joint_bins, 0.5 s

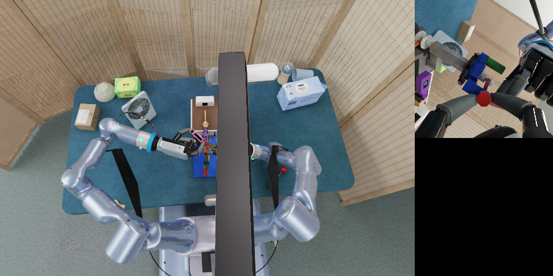R joints 50 -101 17 -52 47 -108 170, 298 -3 333, 41 88 -25, -39 41 82, 14, tips 3 79 129, 5 118 136, -7 87 84, -25 86 81, -44 91 80. L joints -43 -77 -62 -66 11 -90 192, 329 41 362, 63 -74 -23, -77 -64 -3, 60, tips -1 55 138, 0 135 146, 11 83 87, 29 84 82, 48 90 80. Camera -38 22 1253, 37 -2 -93, -8 -100 -1

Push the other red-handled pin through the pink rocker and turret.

130 126 129 133 129 127 130 0 128 128 128 128 128 128 128 128 128 128 128 128 128 128 128 128 128 128 128 128 128 128 35 128 128 128 128 128 128 128 128 128 128 128 128 128 128 128
